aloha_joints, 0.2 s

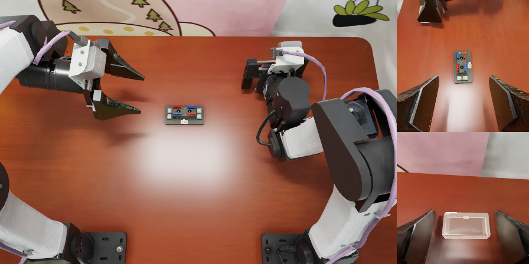R joints 12 119 32 76 8 2, 445 -174 32, 98 7 -19, 8 -100 0, 83. L joints 4 110 78 -80 74 113, 315 118 147, -3 -97 -25, -100 3 1, 70. Camera 103 -9 675, 24 0 -97, 1 -100 0
[0.076, 1.923, 1.356, -1.405, 1.299, 1.974, 0.80, 0.216, 2.079, 0.557, 1.325, 0.136, 0.033, 0.96]

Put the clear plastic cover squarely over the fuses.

[0.076, 1.923, 1.356, -1.405, 1.299, 1.974, 0.81, 0.213, 2.113, 0.556, 1.368, 0.134, 0.031, 0.96]
